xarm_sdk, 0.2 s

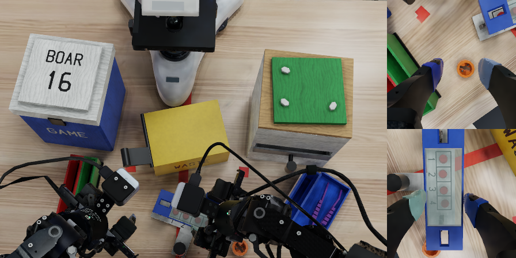R 192 -34 50, 15 45 -88, 95 -31 0, 44. L 195 106 70, 37 -30 -88, -64 -76 -1, 40. Camera 58 -25 903, 33 1 -94, 4 -100 0
right.set_servo_cartesian([192.1, -33.8, 50.4, 179.8, -28.1, 72.1])
right.set_gripper_position(374)
left.set_servo_cartesian([194.8, 105.5, 69.9, -179.2, -28.7, -40.5])
left.set_gripper_position(341)

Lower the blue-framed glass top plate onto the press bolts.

right.set_servo_cartesian([189.9, -30.1, 45.3, 179.5, -27.9, 72.5])
right.set_gripper_position(0)
left.set_servo_cartesian([186.7, 103.8, 56.0, -179.8, -25.0, -40.2])
left.set_gripper_position(340)
